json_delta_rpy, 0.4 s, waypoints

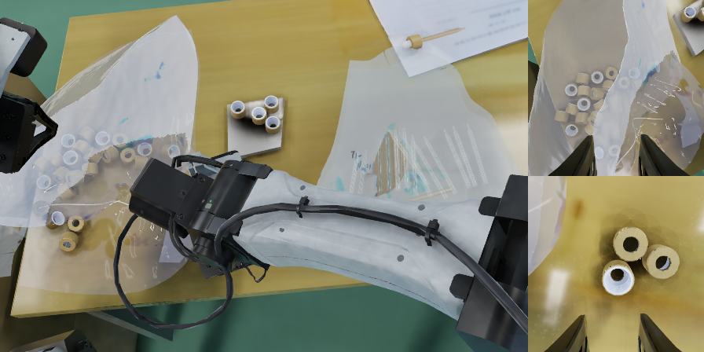R 179 68 44, 21 5 -98, 34 -94 2, 33. L 259 279 209, 45 -18 -87, -35 -94 1, 29. Camera 0 1 700, 38 6 -92, 3 -100 -5

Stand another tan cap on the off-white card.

{"right": {"position": {"x": 11.5, "y": 5.6, "z": 4.4}, "rotation": {"roll": 1.3, "pitch": -1.4, "yaw": -10.5}, "grip": 0.35}, "left": {"position": {"x": -0.1, "y": 0.0, "z": 0.1}, "grip": 0.29}}
